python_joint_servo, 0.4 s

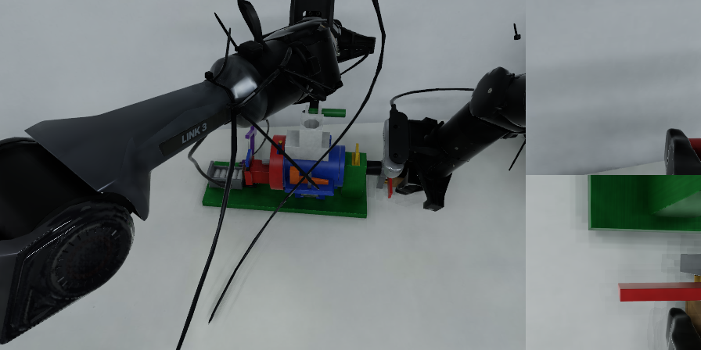R joints 9 122 -79 26 35 -96, 457 -175 34, 29 30 -91, 96 -15 25, 15. L joints -41 127 -113 63 33 -73, 538 -39 244, 92 -14 -38, -15 -99 0, 14. Camera -12 20 547, 69 4 -72, 0 -100 -5
right.servo_j([0.155, 2.135, -1.387, 0.457, 0.607, -1.678])
right.gripper.move(0.015)
left.servo_j([-0.712, 2.225, -1.975, 1.094, 0.573, -1.276])
left.gripper.move(0.014)

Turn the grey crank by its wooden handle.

right.gripper.move(0.009)
left.servo_j([-0.698, 2.255, -2.005, 1.153, 0.547, -1.331])
left.gripper.move(0.008)
